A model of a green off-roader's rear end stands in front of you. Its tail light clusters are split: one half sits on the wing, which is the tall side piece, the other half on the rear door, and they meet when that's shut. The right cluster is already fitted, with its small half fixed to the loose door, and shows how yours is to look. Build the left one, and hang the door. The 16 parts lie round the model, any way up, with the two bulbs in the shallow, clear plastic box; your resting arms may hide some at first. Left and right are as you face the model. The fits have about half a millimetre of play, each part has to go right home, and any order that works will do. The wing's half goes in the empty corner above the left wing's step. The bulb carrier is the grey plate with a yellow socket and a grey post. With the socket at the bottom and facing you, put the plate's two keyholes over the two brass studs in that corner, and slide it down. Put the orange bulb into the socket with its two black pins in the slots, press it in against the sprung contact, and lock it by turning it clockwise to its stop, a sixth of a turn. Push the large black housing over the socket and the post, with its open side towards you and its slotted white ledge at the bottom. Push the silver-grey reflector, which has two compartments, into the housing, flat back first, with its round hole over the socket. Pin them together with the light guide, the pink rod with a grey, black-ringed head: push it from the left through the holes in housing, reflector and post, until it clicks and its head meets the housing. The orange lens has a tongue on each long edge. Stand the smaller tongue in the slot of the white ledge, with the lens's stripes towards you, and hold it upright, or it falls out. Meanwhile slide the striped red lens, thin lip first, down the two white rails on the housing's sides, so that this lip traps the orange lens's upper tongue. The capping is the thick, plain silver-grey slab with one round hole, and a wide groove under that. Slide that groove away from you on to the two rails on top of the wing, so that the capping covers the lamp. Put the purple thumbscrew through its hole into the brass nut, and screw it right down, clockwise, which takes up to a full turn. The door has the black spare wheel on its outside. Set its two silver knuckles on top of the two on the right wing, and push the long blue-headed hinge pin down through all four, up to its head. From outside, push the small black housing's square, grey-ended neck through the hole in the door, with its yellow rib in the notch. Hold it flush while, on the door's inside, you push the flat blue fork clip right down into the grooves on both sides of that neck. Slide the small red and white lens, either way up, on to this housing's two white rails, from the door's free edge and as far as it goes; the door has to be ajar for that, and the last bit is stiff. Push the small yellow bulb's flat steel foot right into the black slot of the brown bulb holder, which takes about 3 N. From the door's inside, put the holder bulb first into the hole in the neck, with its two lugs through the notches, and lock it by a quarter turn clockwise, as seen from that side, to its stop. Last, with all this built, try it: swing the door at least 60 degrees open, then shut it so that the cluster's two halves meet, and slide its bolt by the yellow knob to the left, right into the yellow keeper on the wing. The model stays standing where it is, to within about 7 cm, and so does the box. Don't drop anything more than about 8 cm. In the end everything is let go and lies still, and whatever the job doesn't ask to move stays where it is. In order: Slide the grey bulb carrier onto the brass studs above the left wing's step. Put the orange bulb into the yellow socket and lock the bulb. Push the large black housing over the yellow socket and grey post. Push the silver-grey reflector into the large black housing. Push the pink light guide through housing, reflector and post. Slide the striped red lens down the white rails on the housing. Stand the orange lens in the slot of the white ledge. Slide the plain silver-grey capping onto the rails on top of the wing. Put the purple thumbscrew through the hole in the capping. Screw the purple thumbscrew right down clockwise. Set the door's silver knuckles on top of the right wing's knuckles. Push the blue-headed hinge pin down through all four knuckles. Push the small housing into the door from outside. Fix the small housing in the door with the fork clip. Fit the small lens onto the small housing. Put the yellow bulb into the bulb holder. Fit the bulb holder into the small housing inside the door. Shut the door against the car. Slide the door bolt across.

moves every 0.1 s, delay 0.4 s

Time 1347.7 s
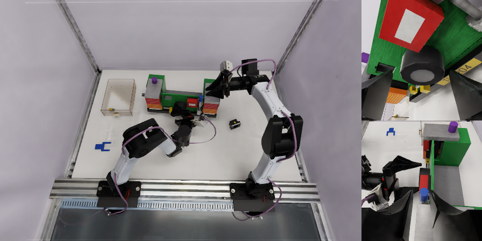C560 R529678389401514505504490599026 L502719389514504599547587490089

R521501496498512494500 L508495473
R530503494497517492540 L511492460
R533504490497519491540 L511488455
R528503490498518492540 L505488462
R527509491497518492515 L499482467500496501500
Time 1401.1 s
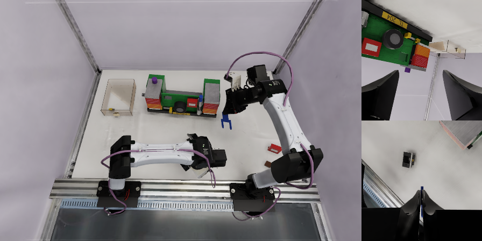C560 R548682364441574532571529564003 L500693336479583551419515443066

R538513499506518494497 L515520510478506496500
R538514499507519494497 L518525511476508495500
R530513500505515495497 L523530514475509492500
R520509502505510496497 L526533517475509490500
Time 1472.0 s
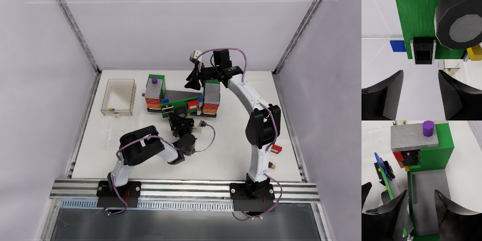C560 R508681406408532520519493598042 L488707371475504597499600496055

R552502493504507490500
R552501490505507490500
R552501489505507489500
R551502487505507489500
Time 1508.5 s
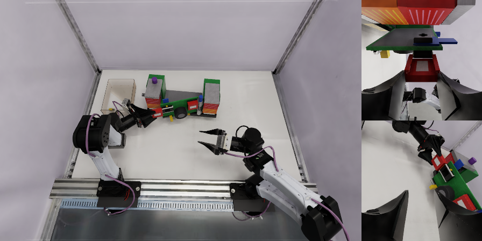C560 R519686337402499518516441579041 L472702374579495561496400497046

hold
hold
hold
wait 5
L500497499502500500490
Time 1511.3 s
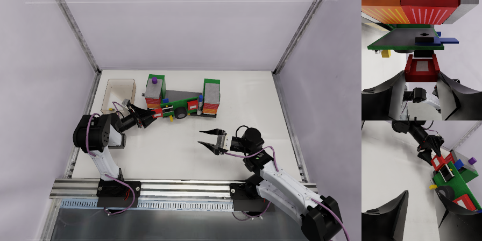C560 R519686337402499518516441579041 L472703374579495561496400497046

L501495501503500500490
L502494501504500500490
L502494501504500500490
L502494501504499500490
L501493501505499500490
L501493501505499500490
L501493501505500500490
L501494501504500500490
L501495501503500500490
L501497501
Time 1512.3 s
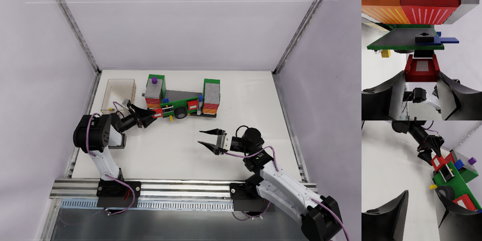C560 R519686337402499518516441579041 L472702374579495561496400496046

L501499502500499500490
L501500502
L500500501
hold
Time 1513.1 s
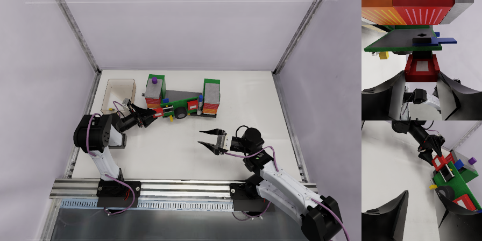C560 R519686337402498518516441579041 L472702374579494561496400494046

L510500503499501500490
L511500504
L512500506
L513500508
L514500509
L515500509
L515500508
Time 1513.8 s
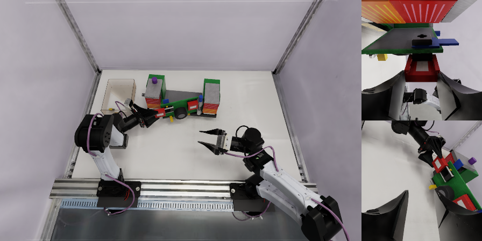C560 R519686337402498518516441579041 L475702374579494560496400495046

L514501508
L510501508
L509501508
L509501508
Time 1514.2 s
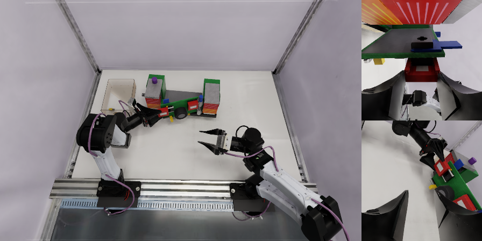C560 R519686337402498518516441579041 L479701375579494560496400495046

L510501507
L508501507
L508501504500502500490
L510501501500504500490
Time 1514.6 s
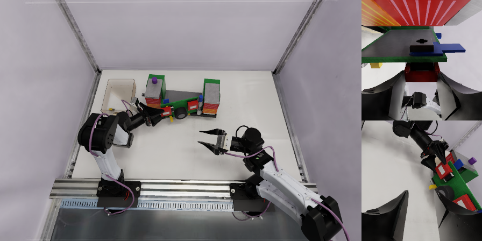C560 R519686337402498518516441579041 L482701376579494561496400495046

L510501500500505501490
L509501500500504501490
L507501501500504501490
L506501501501504500490
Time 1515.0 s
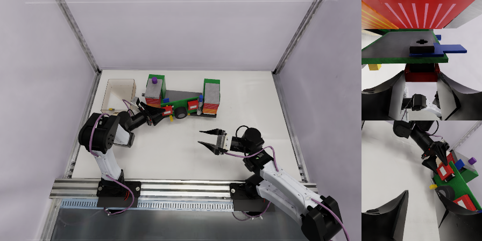C560 R519686337402498518516441579041 L484701377578494562496400495046

L506501501501503500490
L506501500501503500490
L506501500500503500490
L504501499
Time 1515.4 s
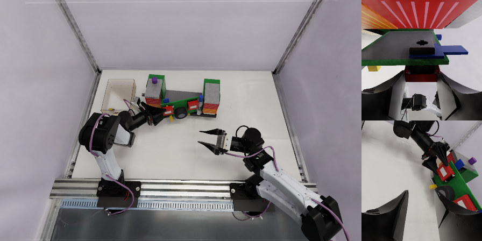C560 R519686337402498518516441579041 L484701377579494561496400495047

L504501499
L504501498
L504501498
L504501498
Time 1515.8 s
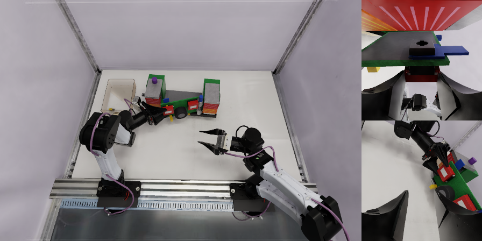C560 R519686337402498518516441579041 L485701377579494561496400495047

L504501498
L504501498
L504501498
L504501498
L504501497
L501500499500501500490
L499500501500499500490
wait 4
L499500501500500500524
L499500501500500500524
L499500500500500500523
L498502500
L496505499
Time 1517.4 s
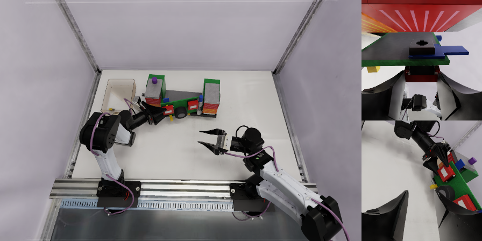C560 R519686337402498518516441579041 L485701377579494561496400495047

L497505499
L497505499
L492503496
L487501493499498500500
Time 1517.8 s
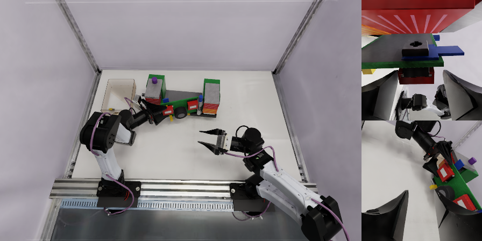C560 R519686337402498518516441579041 L485700378580492560496400493069

L488500493
L487496494
L489492495
L489491494
L490491495
L491493496
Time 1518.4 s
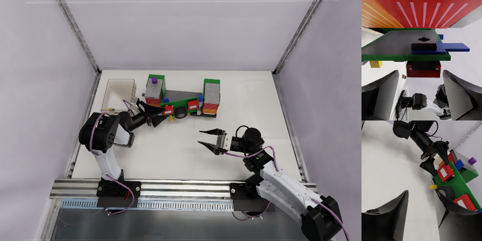C560 R519686337402498518516441579041 L483702376579495561497400496069

L492494497501501500500
L491496497
L493497497
L496497497
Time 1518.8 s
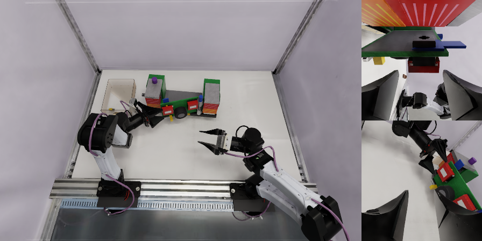C560 R519686337402498518516441579041 L480702376579494562497400495069

L498497497
L499497497
L498497498
L498497498
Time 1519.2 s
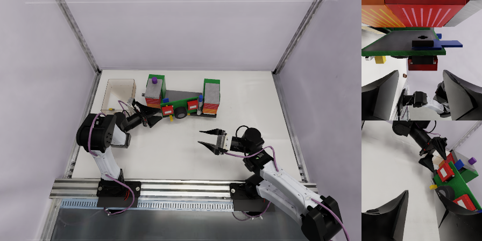C560 R519686337402498518516441579041 L478702376579494561497400495069

L498497499
L499497499
L499498500
hold
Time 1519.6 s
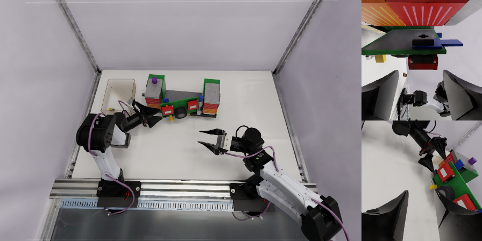C560 R519686337402498518516441579041 L478702375579494561497400495069

hold
hold
hold
hold
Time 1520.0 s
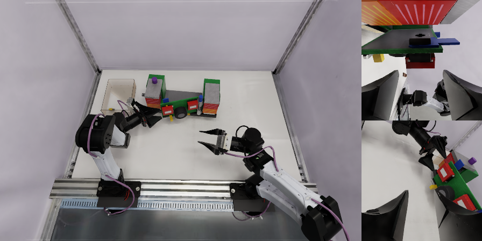C560 R519686337402498518516441579041 L478701375579494561497400494069

hold
hold
hold
R513504507500504497507 L494502500499500501500
R526508515500509494507 L487503501498500503500
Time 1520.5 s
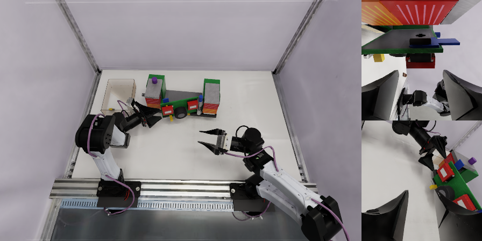C560 R519686337402498518516441579041 L478701375579494561497400495069

R526509515499509494505 L487503501498500503500
R529510516499511492500 L483504501499500505500
R529514516498511490500 L482506500499501506500
R527514515498510491500 L483507501499501506500
R532518516497512489500 L479507503500501508500
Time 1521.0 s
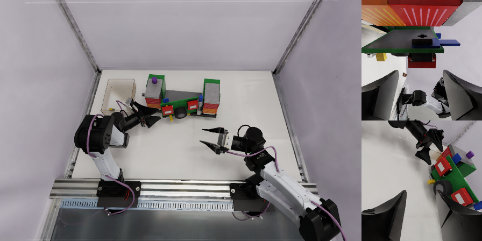C560 R525688341404501527521441578047 L474701376578496562497400497069

R533520513496512488500 L477506505501501509500
R530516511497511490500 L479504505501501509500
R533517509496512489500 L477503509503501511460
R537519508495513488500 L477504510503501512460
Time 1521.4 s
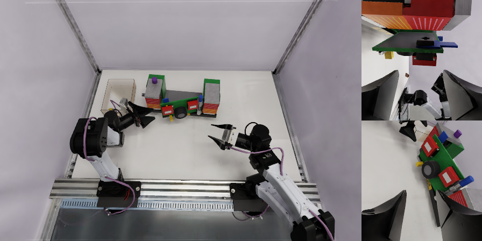C560 R533690346408507537526440576047 L469703376577500563501400500069

R533517507496512489500 L480504509503502511460
R537518505494513488500 L477505512505501513487
R539520502493513487500 L478505513505501515491
R535517501494512488500 L482504513506501514500
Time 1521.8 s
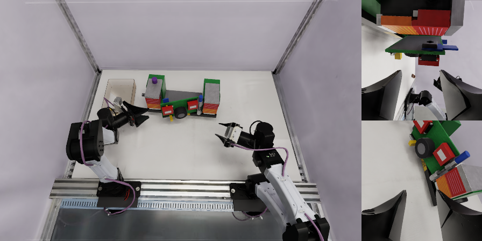C560 R543695351415519550531441574047 L461703378576507565509400499031

R538519498492512487500 L480502516507501517500
R538521494490512487500 L480503518508501519500
R534518494491511489500 L482502517507501517500
R536519490489512488500 L481502520508501520500
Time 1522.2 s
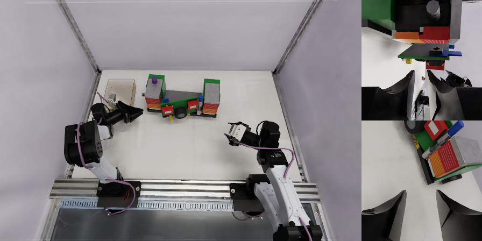C560 R555698354426528561536440571047 L453704382573513567521402496019

R537522486487511488500 L480505521508501522500
R532518487489510490500 L483505519506501519500
R535518484487510489500 L482507521507501521500
R534520480485510489500 L483512520505502522500
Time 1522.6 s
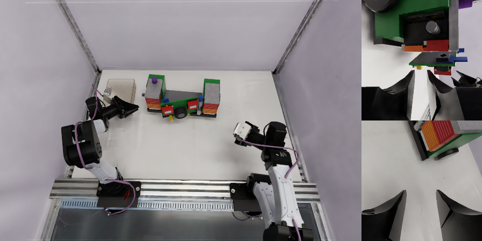C560 R565702353437540567538441571047 L448705387571519567535407489019

R529516483487508491500 L486513517503501519500
R531516479484509491500 L484513519503502521500
R531517475482508491500 L483516518503503523500
R525513478485506493500 L487515515502503519500
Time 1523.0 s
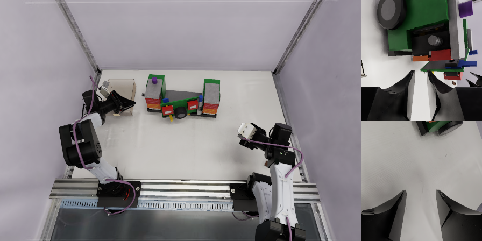C560 R575706351449550570541443571047 L445703391569525568549415482019

R527513475482507493500 L485515515503505521500
R527514471480506493500 L484516512502506523500
R533513467476508492500 L480516514502508526500
R536513464474508493500 L479515514503509528500
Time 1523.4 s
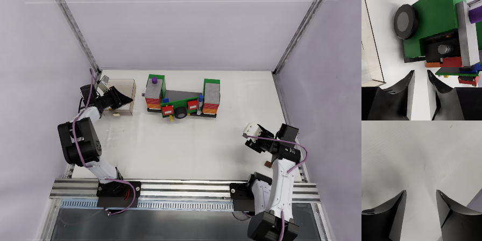C560 R587709346464565567546450573047 L439704397564534569565428476019

R523511470480504495500 L484516509501507522500
R519509470481502497500 L486518505500508520500
R514508471482501498500 L488518504499508518500
R515505472482501498500 L488515506499508518500
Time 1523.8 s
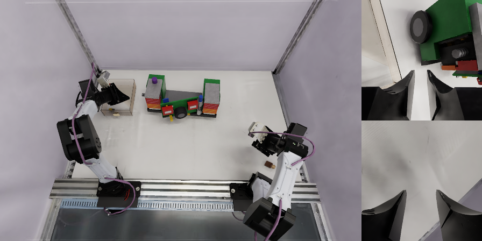C560 R597712340475578557550460577047 L434706401559543568577444469019

R510504477486500499500 L491512505499507514500
R507505478487500500500 L493512504499506513500
R505505479488500501500 L495512503499506511500
R504502480489500501500 L495512504498506510500
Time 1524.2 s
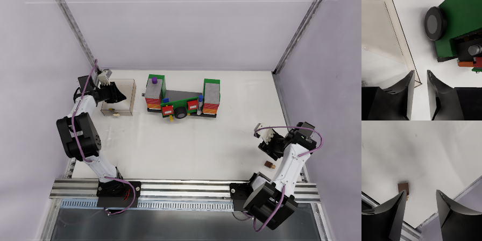C560 R603713335479586547552469580047 L430708402555551566583456464019

R503503482490500502500 L496511505499506509500
R502503482490499502500 L496510505499506508500
R501503483490499503500 L497510504499506508500
R501502483490500503500 L497509504499505508500
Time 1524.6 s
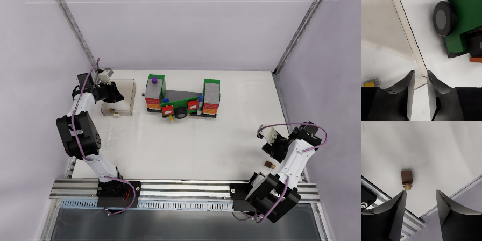C560 R608714330482591537553478582047 L427709402552557563585467460019

R500502485492500503500 L498508505499505507500
R498501486493500502500 L499508505498504505500
R496501488495499502500 L501508505498503503500
R495501490496499503500 L502508505498502502500
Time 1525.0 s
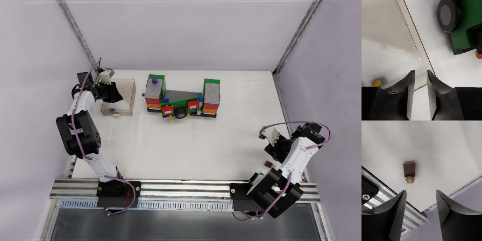C560 R610715328482593531554483583047 L425710402551560562586472457019

R494501491496499503500 L502509504498502502500
R494501491496499503500 L503508504498502502500
R494501492496499503500 L503507503
R495500493497499503500 L501504502
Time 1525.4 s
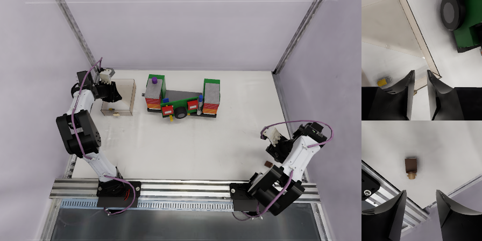C560 R611715326482594529554485583047 L424710402550562561586475456019

R496500495
R498500497 L499498501
hold
hold
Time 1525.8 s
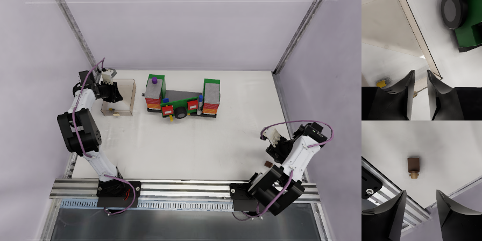C560 R610715325481595526554488583047 L425712403550564559585475454019

hold
R506506493495501500500 L494501501501504506500
R511512484489501501500 L488503501501509513500
R509522486490501501500 L483505502501513519500
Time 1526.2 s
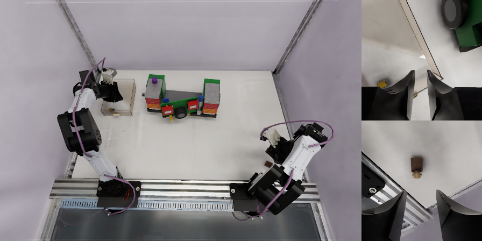C560 R610715324480595525554489584047 L425712403550564559585475454019

R504528491493500501500 L481508500500516522500
R500522497497499499500 L481511496498517523500
R498518498 L481512493497519523500
R500510501 L482512492496520522500
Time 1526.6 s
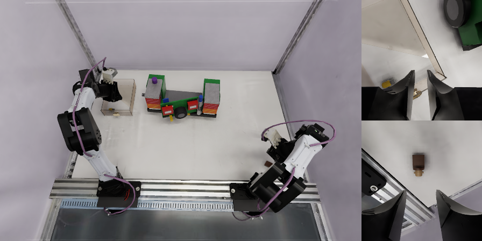C560 R612718321479596519555496583047 L422711404548567557584484449019

R500508500 L484512491496521522500
R498508499 L485512491495522521500
R497508499 L485512490495522520500
R497507499 L485512491494523519500
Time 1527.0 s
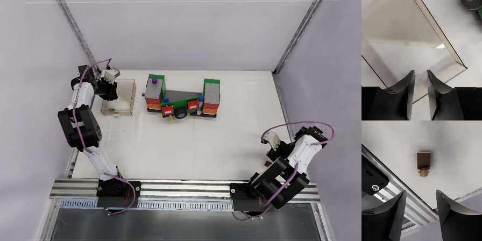C560 R612721320479596517555498583047 L416713405542575551578499438019

R499504500 L486512491494524518500
L486511490493524518500
L487511490492525517500
L489510489491525516500
